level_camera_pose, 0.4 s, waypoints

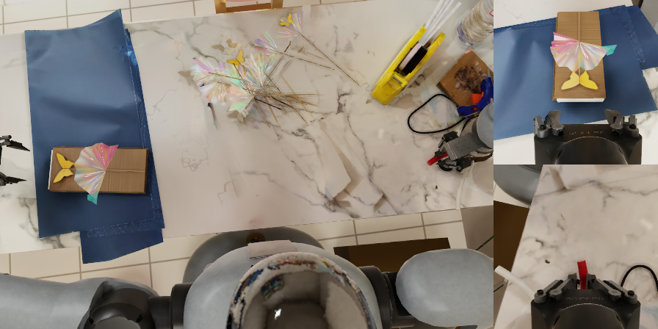R 489 1233 231, -8 100 -5, -39 1 92, 14. L -542 1178 209, 42 91 -1, -2 0 -100, 73. Camera 1271, 0 98 18, 100 0 0
R622808308492600495461501592014 L365794302542591499498500400073

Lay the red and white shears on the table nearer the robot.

R622803309492600496461500592000
